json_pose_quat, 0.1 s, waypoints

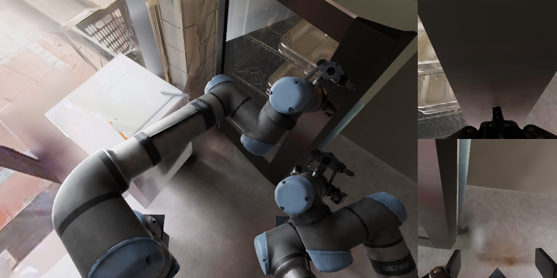R 127 -302 262, 35 -57 -75, -67 -71 23, 87. L 342 -293 384, 47 -58 -67, -78 -62 0, 1. Camera -119 44 994, 47 0 -88, 1 -100 0
{"right": {"position": [0.127, -0.302, 0.262], "rotation": [0.226, 0.882, -0.308, 0.276], "gripper": 0.087}, "left": {"position": [0.342, -0.293, 0.384], "rotation": [0.175, 0.823, -0.397, 0.368], "gripper": 0.001}}

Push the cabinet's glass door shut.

{"right": {"rotation": [0.226, 0.882, -0.305, 0.278], "gripper": 0.088}, "left": {"position": [0.373, -0.333, 0.383], "rotation": [0.171, 0.827, -0.389, 0.369], "gripper": 0.000}}
